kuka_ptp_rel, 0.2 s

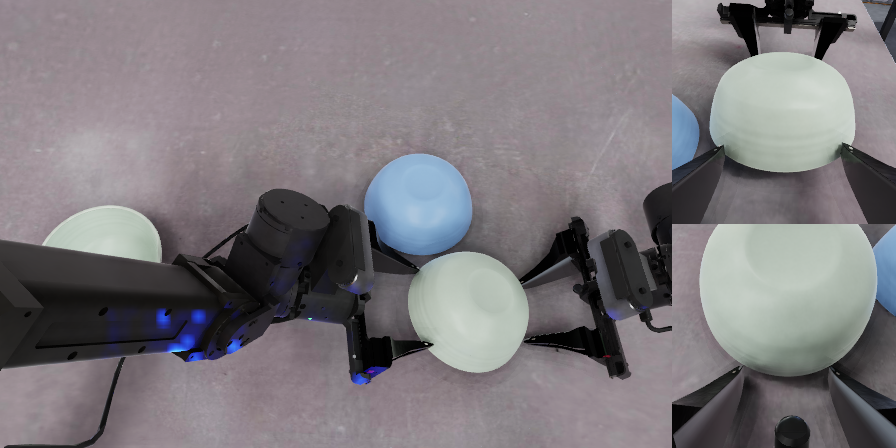R joints -5 115 63 -47 -48 -105, 309 -199 11, -7 75 -66, 100 9 0, 61. L joints -38 115 53 26 39 23, 297 -68 42, 10 -88 -46, -99 -13 5, 84. Camera 79 4 604, 49 3 -87, 5 -100 0

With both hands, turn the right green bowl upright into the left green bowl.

R: PTP_REL {A1 -0.20, A2 -0.05, A3 -0.11, A4 0.04, A5 0.01, A6 0.24}
R: GRIP(60.2)
L: PTP_REL {A1 -0.47, A2 -1.14, A3 1.63, A4 -2.54, A5 -0.31, A6 -0.15}
L: GRIP(81.8)
